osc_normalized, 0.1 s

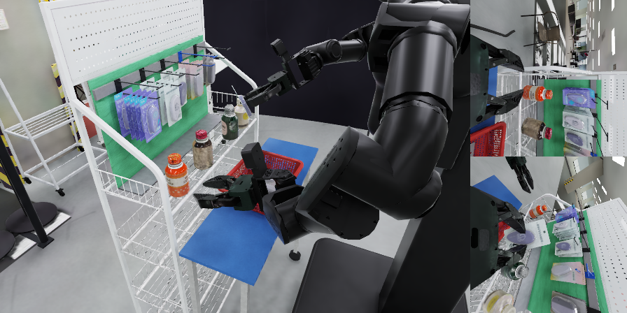R 439 -42 198, 70 55 -46, 53 -83 -18, 38. L 415 314 87, 96 0 -30, 0 -100 0, 50. Camera 50 872 618, 36 -76 -54, -91 -42 0

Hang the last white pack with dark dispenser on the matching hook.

[0.040, 0.038, 0.044, 0.029, -0.063, -0.094, 0.48, 0.000, 0.000, 0.000, 0.000, 0.000, 0.000, -0.15]
